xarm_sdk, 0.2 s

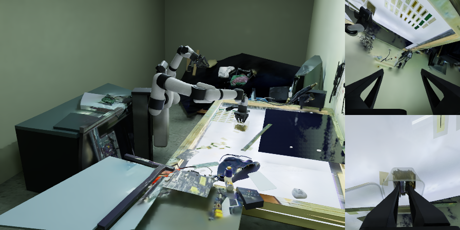R 552 -44 38, -1 1 -100, 55 83 0, 20. L 324 268 350, 81 -5 -58, -17 94 -31, 89. Base. Camera 268 -1938 781, -8 94 -34, 100 8 0
right.set_servo_cartesian([552.2, -44.4, 37.6, 179.8, -0.5, 146.5])
right.set_gripper_position(188)
left.set_servo_cartesian([323.8, 268.3, 350.5, -152.0, 48.8, -148.1])
left.set_gripper_position(839)
base.move(0.0, 0.0, 0.0)

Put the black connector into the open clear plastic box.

right.set_servo_cartesian([551.1, -40.0, 59.6, 179.7, -0.9, 146.4])
right.set_gripper_position(195)
left.set_servo_cartesian([323.8, 268.1, 350.5, -151.9, 48.7, -148.0])
